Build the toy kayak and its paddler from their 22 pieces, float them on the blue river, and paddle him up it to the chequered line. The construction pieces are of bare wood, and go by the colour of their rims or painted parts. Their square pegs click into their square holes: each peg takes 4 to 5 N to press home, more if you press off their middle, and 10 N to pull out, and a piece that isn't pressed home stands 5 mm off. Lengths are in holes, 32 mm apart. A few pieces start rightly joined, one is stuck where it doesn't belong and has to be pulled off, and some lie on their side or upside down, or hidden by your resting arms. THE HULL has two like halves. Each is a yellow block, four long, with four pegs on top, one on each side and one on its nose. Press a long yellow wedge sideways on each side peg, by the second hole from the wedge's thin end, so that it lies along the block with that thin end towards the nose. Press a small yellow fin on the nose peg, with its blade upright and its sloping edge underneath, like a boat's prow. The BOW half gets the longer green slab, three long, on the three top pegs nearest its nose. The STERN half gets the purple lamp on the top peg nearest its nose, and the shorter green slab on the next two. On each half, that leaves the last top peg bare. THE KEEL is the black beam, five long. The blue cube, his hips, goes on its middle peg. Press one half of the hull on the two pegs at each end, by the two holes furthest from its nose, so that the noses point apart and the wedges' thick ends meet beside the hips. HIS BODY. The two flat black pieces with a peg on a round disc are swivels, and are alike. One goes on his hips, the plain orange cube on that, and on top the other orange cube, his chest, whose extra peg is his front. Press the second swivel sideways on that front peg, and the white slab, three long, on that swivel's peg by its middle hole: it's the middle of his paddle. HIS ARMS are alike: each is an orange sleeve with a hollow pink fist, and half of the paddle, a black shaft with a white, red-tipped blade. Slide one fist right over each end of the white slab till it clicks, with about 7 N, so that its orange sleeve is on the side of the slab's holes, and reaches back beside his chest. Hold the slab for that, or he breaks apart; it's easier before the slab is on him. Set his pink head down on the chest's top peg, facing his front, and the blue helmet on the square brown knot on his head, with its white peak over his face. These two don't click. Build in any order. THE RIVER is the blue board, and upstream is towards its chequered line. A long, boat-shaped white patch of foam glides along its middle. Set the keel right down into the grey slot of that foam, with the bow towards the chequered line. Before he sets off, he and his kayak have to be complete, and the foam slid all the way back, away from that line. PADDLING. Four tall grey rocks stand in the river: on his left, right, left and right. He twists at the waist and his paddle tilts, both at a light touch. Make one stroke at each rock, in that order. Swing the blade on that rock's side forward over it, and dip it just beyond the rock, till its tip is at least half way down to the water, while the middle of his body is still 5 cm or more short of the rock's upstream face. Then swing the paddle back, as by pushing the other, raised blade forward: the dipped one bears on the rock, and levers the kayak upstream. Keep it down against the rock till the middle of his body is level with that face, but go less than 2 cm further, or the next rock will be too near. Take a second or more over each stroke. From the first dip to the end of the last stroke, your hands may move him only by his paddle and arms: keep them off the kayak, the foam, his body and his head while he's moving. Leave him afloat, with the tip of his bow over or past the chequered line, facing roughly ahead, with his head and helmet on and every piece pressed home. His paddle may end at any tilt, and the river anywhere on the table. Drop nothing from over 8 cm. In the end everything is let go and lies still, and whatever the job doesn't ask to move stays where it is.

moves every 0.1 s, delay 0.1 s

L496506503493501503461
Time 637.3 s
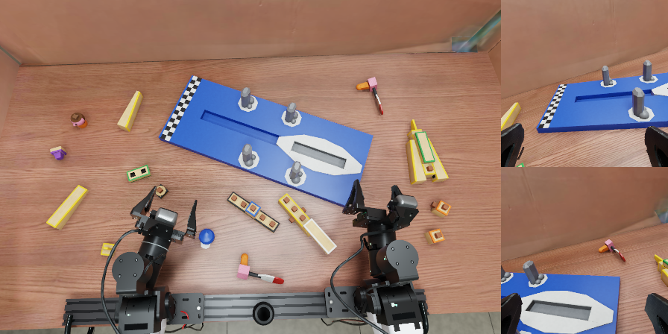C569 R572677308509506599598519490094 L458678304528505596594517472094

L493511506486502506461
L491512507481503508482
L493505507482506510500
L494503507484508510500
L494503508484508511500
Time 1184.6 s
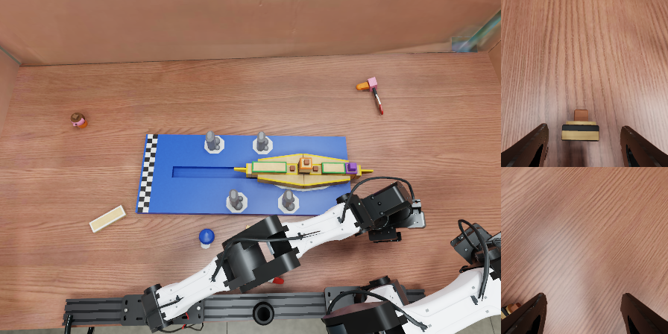C569 R627684276544581540566501425057 L596714292568573498499499400057

R524489501 L501498500
R541472501502500496500
R552454502505500491500 L501498500
R539457502505499490500 L501498500
R521470503504498492500 L501498500
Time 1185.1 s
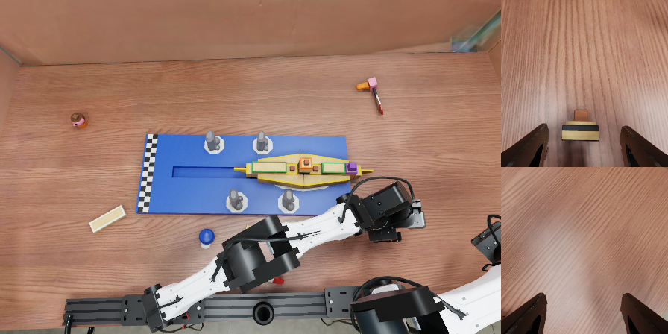C569 R640678276545580539565501424057 L596714292568573498499499400057

R506487502502497496500
R504491502501498497500 L501498500
R503494501500498498500
R501497501
R501499500500499499500
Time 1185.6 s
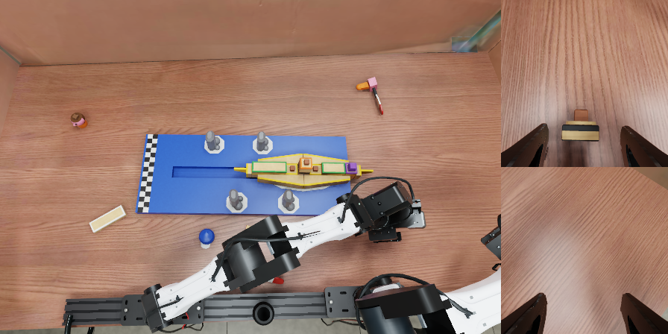C569 R639678276544580540566501425057 L596714292568573498499499400057

R499502500499499500500
R499503500
R499502500
hold
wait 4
L502508502500501499500
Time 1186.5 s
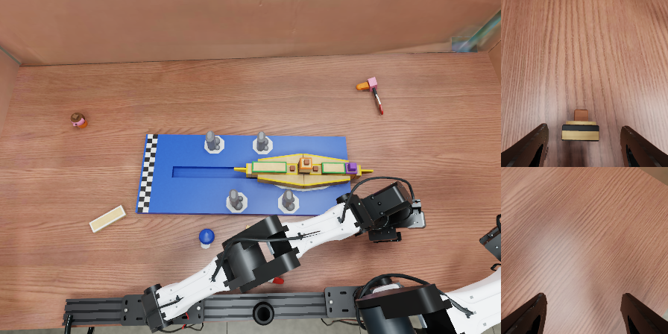C569 R639679277544581540566501425057 L596714292568573498499499400057

L503517504
L504517496499503499500
L503513488498505500500
L504504486498505499500
L504502490499504498500
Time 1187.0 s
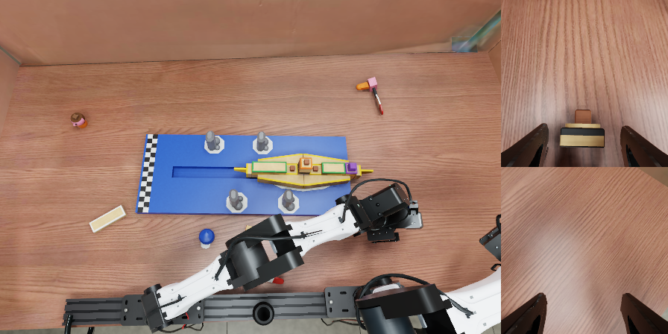C569 R639679276544581540567500425057 L596719292568573498499498400057

L503505494500503498500
L501508497
L499513497
L498516497499502501500
L498515499
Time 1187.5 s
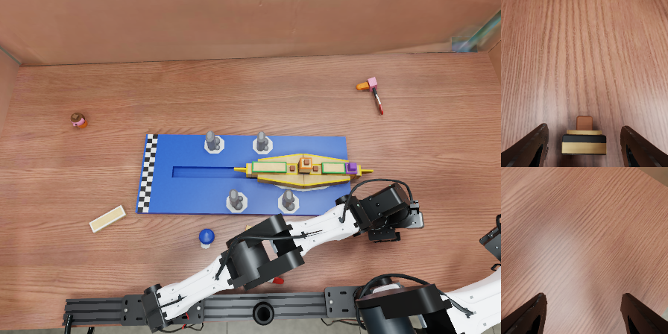C569 R639679276544581540567500425057 L598719293570572499499499400057

L498513501499501501500
L497510500
L498508500
L499505500
L499505500
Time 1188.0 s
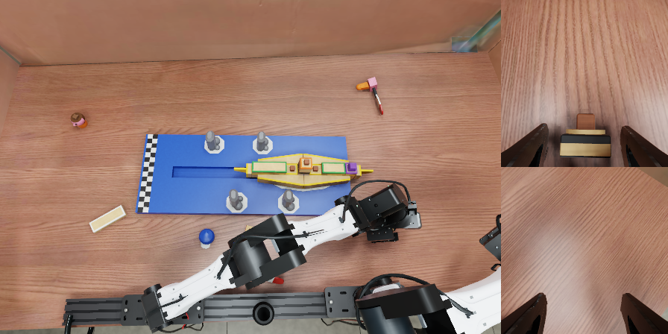C569 R639678276544581540567500425057 L597722293569572499499499400057

L499504499
L499504499
L499504500
L499504500
L499504500
L499504499
L499504500
L499503499
L499503499
L499503499
L499503499
L499503499
L499503499
L499503498
L499503498
L499502498
L499502498
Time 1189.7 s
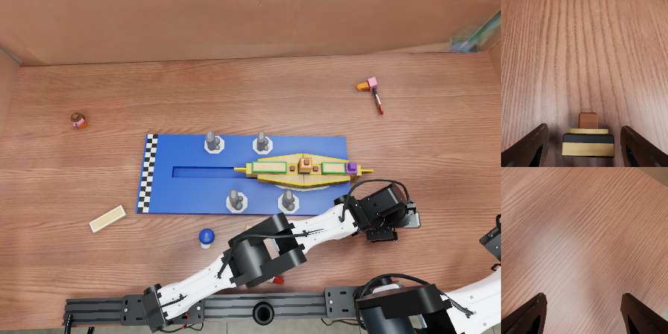C569 R639678276544581540567500425057 L597722293570572498499498400057

L499502498
L499502498
L499502498
L499502499
L499502499501501500460
L499502498501501500460
L498503498500501501481
L497504498500501501488
L497504498500501501488
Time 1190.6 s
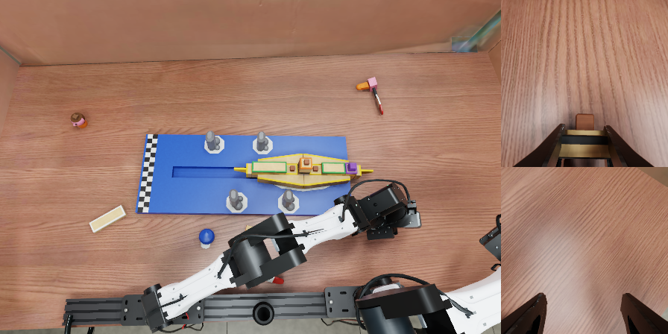C569 R639678276544581540567500425057 L598722293570571498499499400031

L497504498500501501488
L497504498
L497504498
L497504498
L498504498
L498487498
L498472498
L499463499
R487498505501494502494 L492453504504500497490
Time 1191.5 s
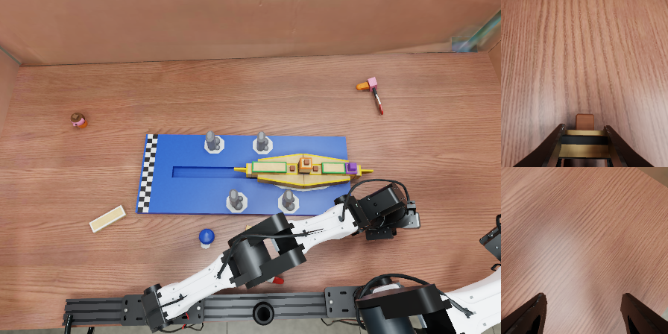C569 R639678276544581540567500426056 L595722292566575496498497400031

R473496511502489504494 L485444510508499492490
R467494515503486505500 L481439513510499490490
R467492518504484505500 L476440517512498489490
R467493518504484505500 L470448518513498489490
R467491518505483505500 L464458517514497490490
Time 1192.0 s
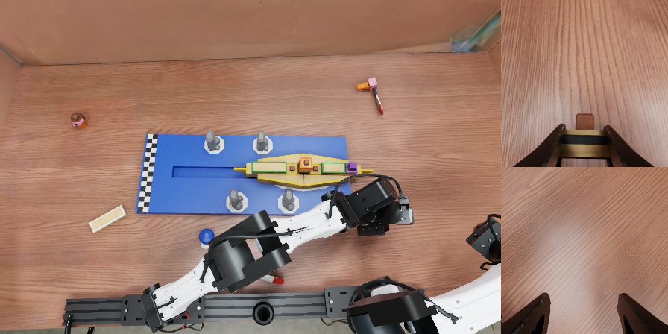C569 R627678280531583545577506436052 L587710296573568502499505400031

R477489515505487503500 L472466514512498493490
R477488515505487502500 L472466514512498493490
R473487517505486503500 L471463515513498492490
R468487518506485504500 L464461518514497491490
R477487515505488503500 L473463515512497492490
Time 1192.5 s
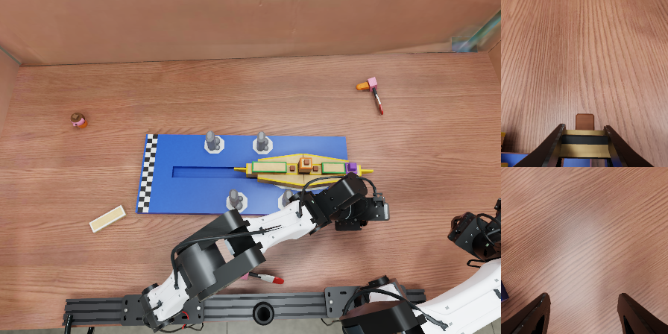C569 R616677285518583552586512451052 L573704301578561512501517401031

R476488515505488503500 L473464514512498492490
R473488516505487504500 L470466513513498492490
R467487517506485505500 L463465515514498492490
R476488514505489504500 L473467512511498493490
R475488514505489504500 L474466510511499492490
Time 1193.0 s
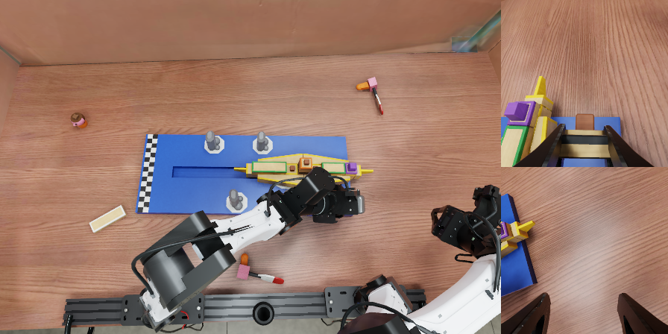C569 R605675290505582557592518466052 L560697307582553522507530405031

R472488515505488505500 L471467509512500491490
R467487516505486506500 L464466511513500491490
R475488513505489505500 L473469509511500493490
R474488513505490506500 L474470507511501493490
R471488514505489506500 L471469507512501492490
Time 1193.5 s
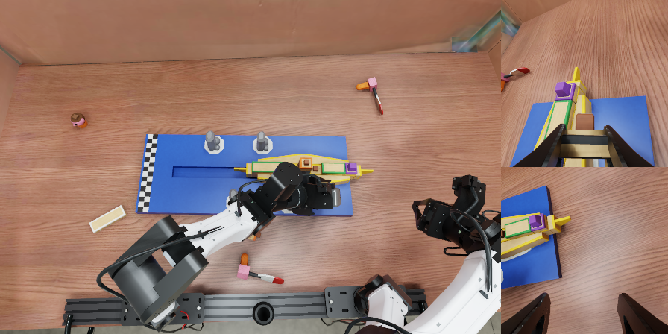C569 R593673295490580558596523485052 L547691313586541531512542410031

R466487515505487507500 L464468510513500491490
R474488512504491507500 L473471507510501492490
R474488512503491508500 L474472505510501493490
R470488513503490508500 L471472505511501492490
R465487515503488509500 L465469508513501491490
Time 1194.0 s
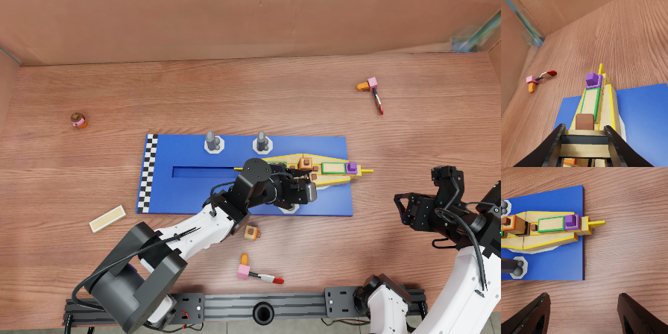C569 R581670299476578558596528503052 L533684319588529538519552417031

R474489512502492508500 L474473505510501493490
R475489513503492508500 L474475503510502494490
R473489515503491508500 L471474504511502493490
R467488516503489509500 L464471507513501492490
R475489512502492509500 L474475503510502493490
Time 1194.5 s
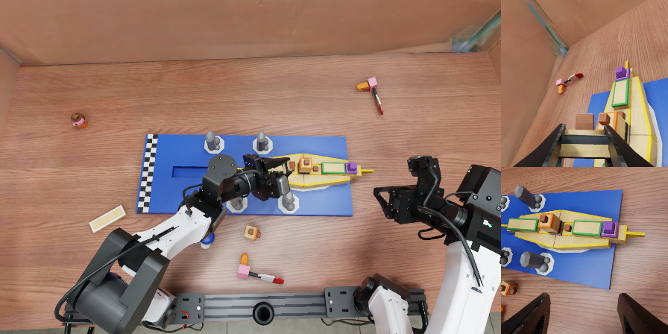C569 R571669303463575555593532518052 L521678324589517542525560424031

R471488513502491509500 L480475498509503494490
R465487516502488510500 L482474496509503494490
R465486516502487510500 L482473497510503494490
R464487516501487510500 L481472497510503494490
R461486517502486510500 L480472497510503494490
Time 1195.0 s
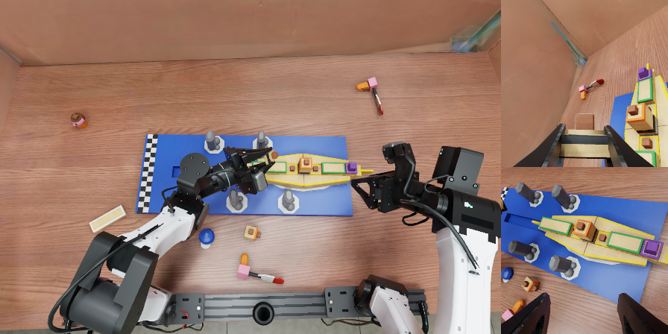C569 R559667309449571549586538535052 L512671326590505543529566431031

R463487515502487510500 L482474496509502495490
R462487515501487510500 L489480495505502496490
R460487515501486510500 L496486494502502498490
R463487514500487510500 L499489494
R463487514500486510500 L499495498499500499490
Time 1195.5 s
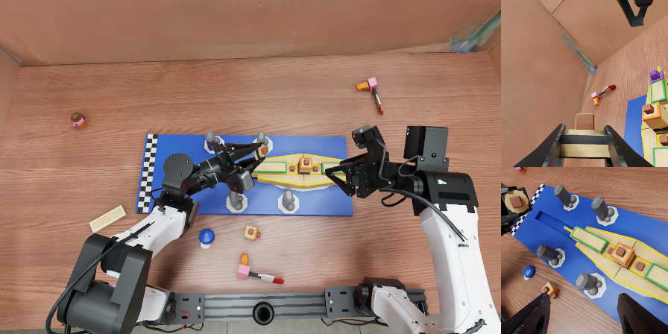C569 R542664315433564538572543555052 L508667326591500541529570435031

R461486515500485510500 L499502502497498499490
R463487514500485510500 L499505504496498499490
R463488514500485510500 L499505503496498499490
R462487514501484509500 L499502502496498499490
R463487513502485509500 L498498502498498499490
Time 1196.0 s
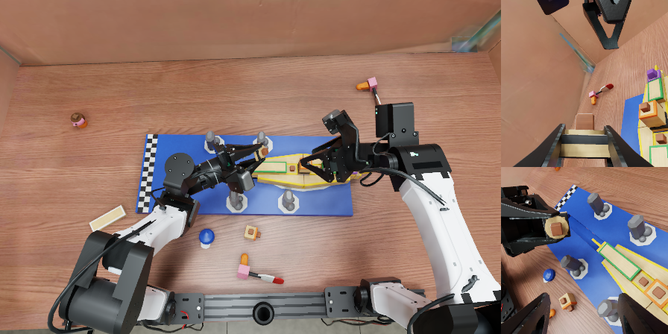C569 R527662321422558523556548568052 L508669326591501541529569434031

R475485510503489507500 L498497502498498499490
R487483507504494506500 L498497502498498499490
R488489506503496505500 L499497502498498499490
R485497504501496504500 L499497502498498499490
R484503502498496503500 L499497502498498499490
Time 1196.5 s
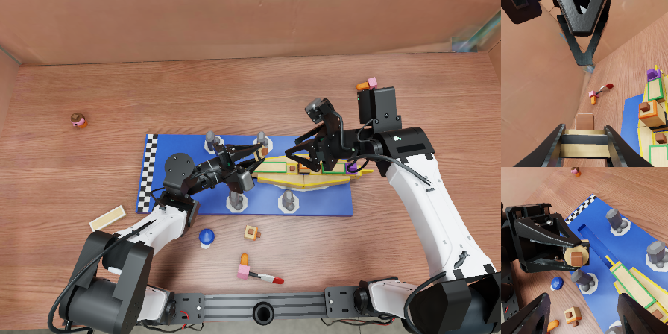C569 R522659324418553521549546574052 L508669326591501541529569434031

R486506502496498503500 L499497502498498499490
R489507502495499503500 L499497502498498499490
R490508501494499502500 L499496501
R491511500493499502500 L499496501
R491512501494499502500 L499495501
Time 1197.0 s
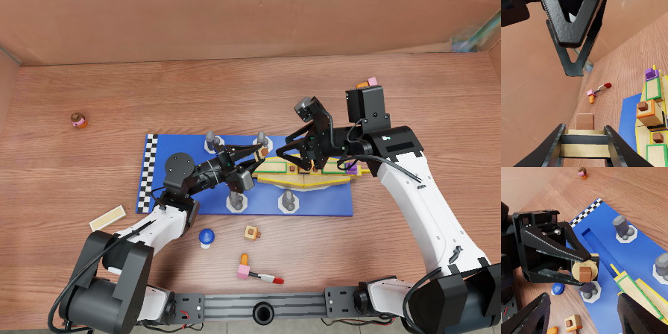C569 R517660325417552518546546576052 L508670326591502541529568433031

R492511500495499502500 L499495501
R494511499494500501500 L499495501
R497511498493500501500 L499495501
R499511498493500501500 L499495501
R499511499494500500500 L499495501
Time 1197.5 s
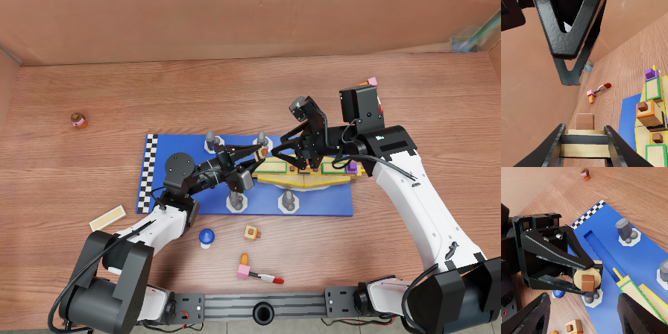C569 R515660325416551518545546577052 L508670326591502541529568432031

R499510499494500501500 L499495501
R499510499494500501500 L499495501
R499510498494500501500 L499495500
R499510498494500501500 L500497500
R499510498494500501500
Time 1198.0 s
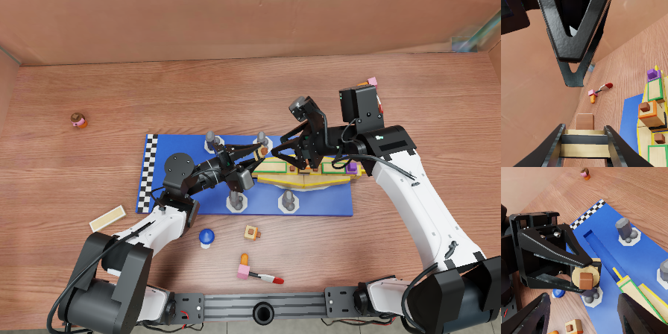C569 R515660325416551518545546577052 L507669327591501542530568433031

R499509498494500501500
R499510498494500501500
R499508499495500501500
R499506498496500501500
R499506498496500501500
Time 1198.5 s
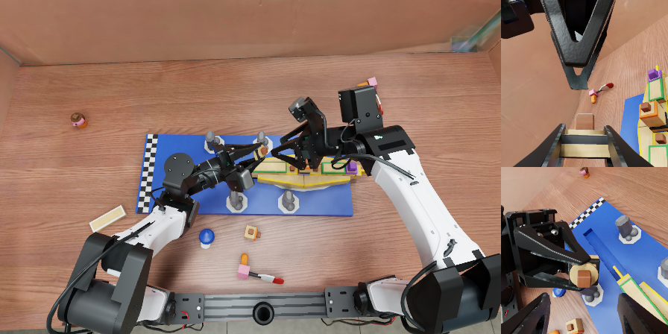C569 R515661325416552517545548575052 L507669327591501542531568433031

R499505498496500501500
R499505499496500501500
R499505499496500501500
R499504499497500501500
R499504499497500501500
R499505499497500501500
R499505499497500501500
R499505498496500501500
R499505498496500500500
R499505498496499500500
R499504498497499501500
R499504499497499501500
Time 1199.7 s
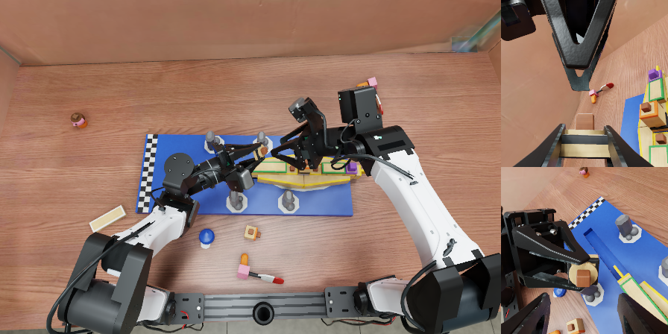C569 R515662325416552517545548575052 L507669327591501542531568433031

R499503499
R499503499
R495506499
R490509500
R486512500497500501500
R486516499495501501500
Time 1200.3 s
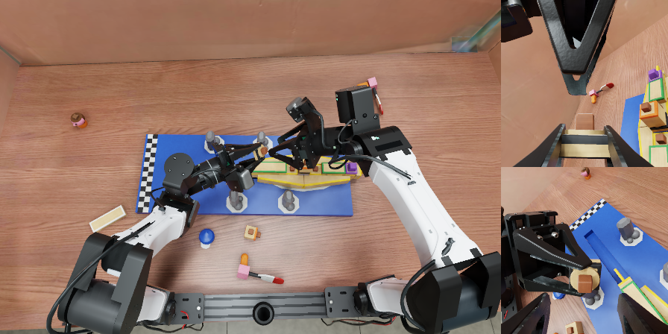C569 R513662325415550517543547577052 L507668327591501542531568433031

R492515499494502500500
R493515500494502499500
R493514502495502499500
R492514502495501499500
R496513501495502499500
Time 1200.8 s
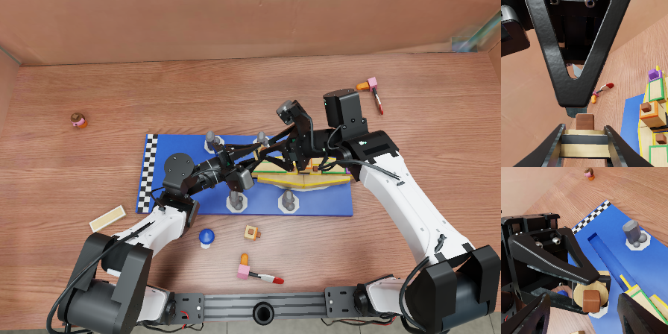C569 R508665325415550516543549576052 L507668327591501542531568433031

R499511501495502499500
R500509500496502499500
R498509500497501499500
R495511501497501499500
R494512501497501499500
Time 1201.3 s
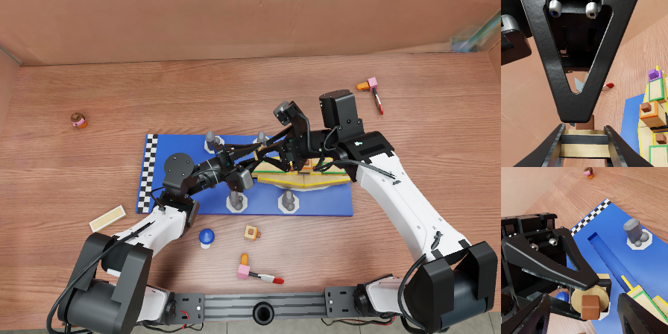C569 R507665326415549516543549576052 L507668327591501542531568433031

R494514501496501499500
R497513501495502499500
R499511500496502499500
R501509500496502499500
R501509500496501498500
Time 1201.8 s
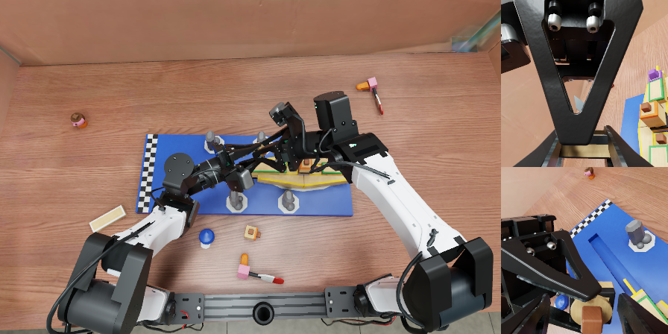C569 R505667326415549516543550575052 L507668327591501542531568433031

R501507500497501499500
R501507500497501499500
R501507500497501499500
R501507500497501499500
R501507500497501499500
R501507500497501499500
R501507500
R500506500
R500503500
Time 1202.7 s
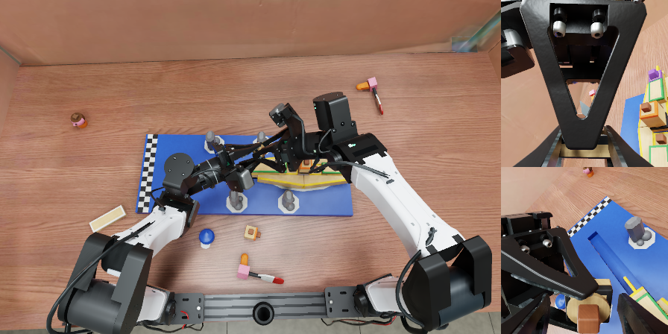C569 R506668326415550516544551574052 L507668327591501542531568433031

R500501500
hold
hold
R500501500500500500466
R500500500500500500466
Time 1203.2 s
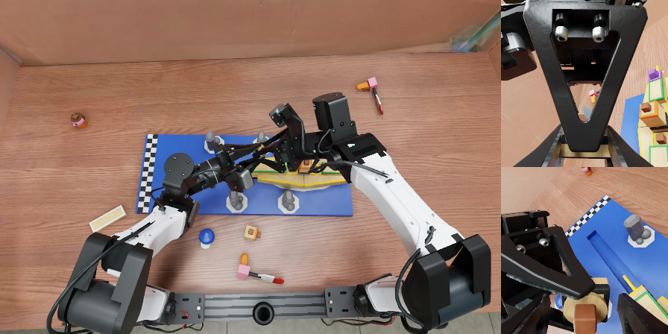C569 R506668326415550516544551573035 L507668327591501542531568433031

R500501500500500500483
R500500500500499500488
R500500499500499500488
R500500500500499500488
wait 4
L500500500500500500528
L500500500500500500527
